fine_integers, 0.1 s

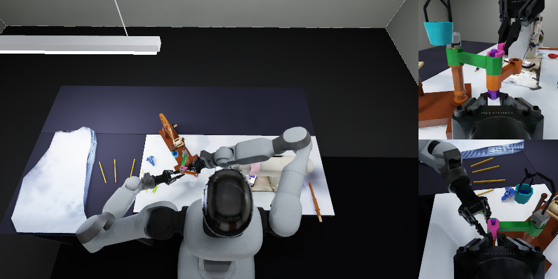R 356 183 173, 10 69 -71, 99 -14 0, 10. L 360 216 88, 40 -87 -31, -91 -42 0, 22. Camera -170 42 1427, 50 1 -87, 1 -100 0
35627,18273,17345,-19057,-16538,-7814,956,36037,21556,8812,17892,-11490,13041,2181

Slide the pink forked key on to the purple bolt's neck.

35711,18793,17345,-19056,-16478,-7825,0,36048,21560,8808,17885,-11496,13059,0
